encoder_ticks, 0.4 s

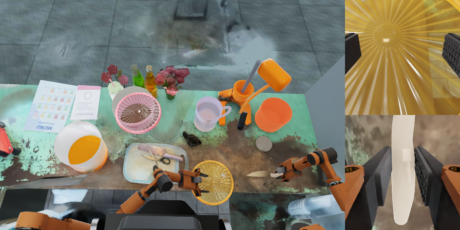R joints 137 -19 -139 -93 77 89 -73, 323 -588 58, 1 0 -100, 100 0 1, 21. L joints -81 -115 143 -87 -12 63 45, 273 -214 33, -1 -77 -64, -100 0 2, 72. Camera 57 -14 1291, 44 -1 -90, 2 -100 2
3605,1832,461,994,2923,3062,1220,21,1125,745,3675,1064,1911,2764,2563,72

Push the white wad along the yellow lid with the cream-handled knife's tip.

3599,1831,458,995,2922,3056,1223,0,1124,746,3674,1068,1909,2760,2566,31
